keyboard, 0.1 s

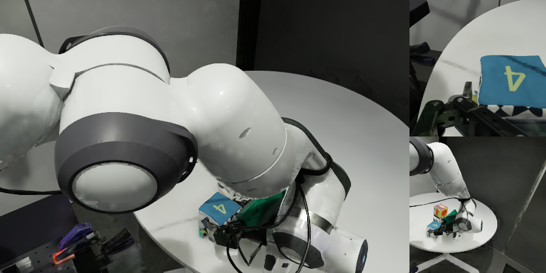R 37 683 503, -69 43 59, 66 3 75, 88. Camera 747, 0 65 76, 100 0 0

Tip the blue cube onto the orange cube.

> a1 f2 x1
